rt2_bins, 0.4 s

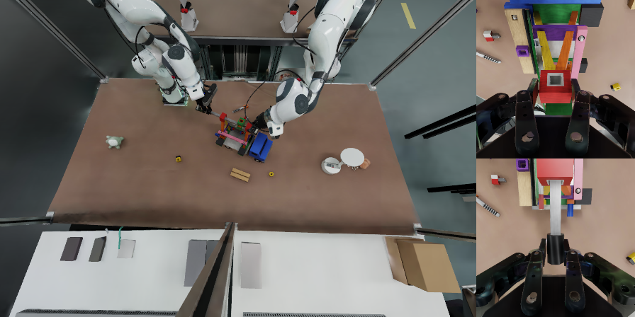R 321 -166 282, 6 18 -98, 91 -42 -3, 24. L 436 91 292, -21 -45 -87, 91 -41 0, 41. Camera 877 25 1053, -31 0 -95, -2 100 0

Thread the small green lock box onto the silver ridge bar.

0 129 131 129 122 114 129 255 128 128 128 128 128 128 254
